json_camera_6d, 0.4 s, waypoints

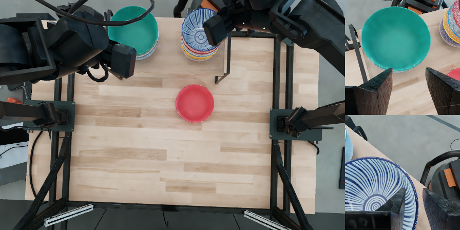R 131 -282 517, -43 -48 76, 79 -61 6, 19. L -146 -167 456, 30 -45 84, 92 36 -14, 35. Camera 799, -1 -2 -100
{"right": {"position": [0.131, -0.282, 0.517], "rotation": [-0.438, -0.629, -0.642, 0.789, -0.611, 0.061], "gripper": 0.019}, "left": {"position": [-0.146, -0.167, 0.456], "rotation": [0.240, -0.816, -0.526, 0.923, 0.360, -0.138], "gripper": 0.035}}

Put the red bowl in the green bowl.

{"right": {"position": [0.136, -0.278, 0.495], "rotation": [-0.440, -0.630, -0.640, 0.789, -0.612, 0.060], "gripper": 0.036}, "left": {"position": [-0.105, -0.131, 0.481], "rotation": [0.248, -0.813, -0.527, 0.916, 0.373, -0.144], "gripper": 0.036}}
